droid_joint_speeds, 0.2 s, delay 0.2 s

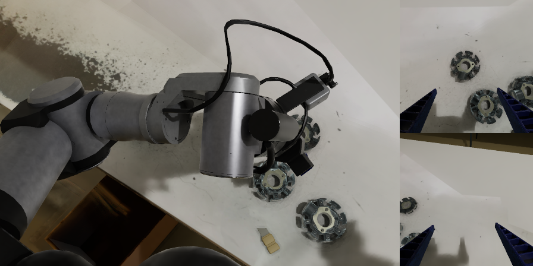R joints -17 -47 -27 -132 -60 91 -82, 433 -310 231, 76 23 -61, 29 -96 0, 103. L joints -55 32 -37 -116 35 96 47, 441 25 119, 53 -24 -81, -41 -91 0, 102. Camera 133 17 771, 31 20 -93, 55 -84 0

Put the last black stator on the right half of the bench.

done
